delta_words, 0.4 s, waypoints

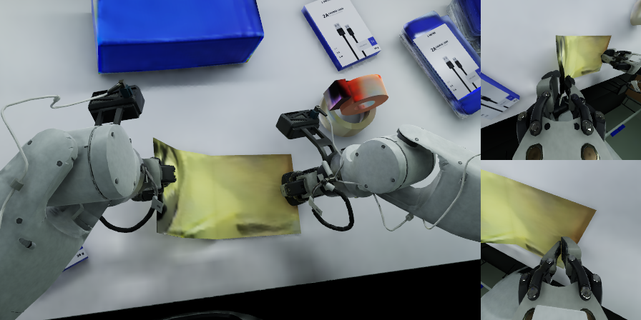R 277 851 235, -39 92 5, 87 34 36, 0. L 46 750 212, 38 90 23, 91 -41 9, 8. Camera 863, 21 93 31, 97 -22 0

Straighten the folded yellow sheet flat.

R down 6 tipaway 0 open 1 L right 77 up 45 away 9 tipaway 1 tipright 5 close 8
